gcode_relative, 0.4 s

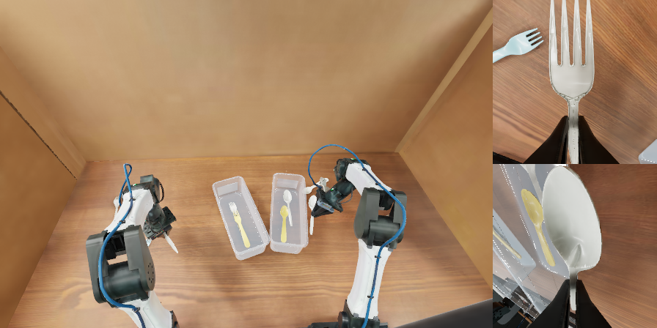R 378 -240 84, -16 52 -84, -20 -85 -48, 6. L 314 312 99, -1 -1 -100, 62 -78 0, 9. Camera -66 52 891, 66 -4 -75, -5 -100 1

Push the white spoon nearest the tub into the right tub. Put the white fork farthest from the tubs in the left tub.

T1 G91 G1 X-0.1 Y-0.4 Z-1.2 A0.0 B0.0 C0.0 S0.0
T2 G91 G1 X0.0 Y-0.1 Z-0.6 A0.0 B0.2 C0.0 S0.0
